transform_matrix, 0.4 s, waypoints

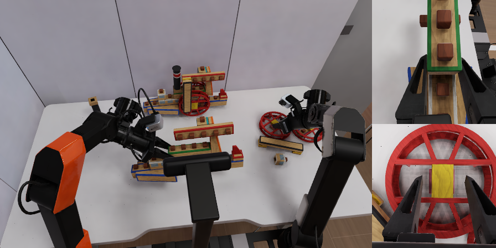R 416 -390 37, 56 30 -77, 47 -88 -1, 46. L 243 43 167, -18 -84 -51, -97 8 22, 31. Camera -175 45 830, 62 -7 -78, -11 -99 0
right matrix: 0.681 0.467 0.565 0.416 0.353 -0.884 0.305 -0.390 0.642 -0.008 -0.767 0.037; gripper: 0.046
left matrix: 0.141 -0.973 -0.181 0.243 -0.534 0.080 -0.842 0.043 0.834 0.215 -0.508 0.167; gripper: 0.031

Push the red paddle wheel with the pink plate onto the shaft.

right matrix: 0.683 0.468 0.561 0.420 0.352 -0.884 0.308 -0.386 0.640 -0.013 -0.769 0.030; gripper: 0.045
left matrix: 0.140 -0.974 -0.181 0.243 -0.534 0.079 -0.841 0.043 0.834 0.214 -0.509 0.166; gripper: 0.000
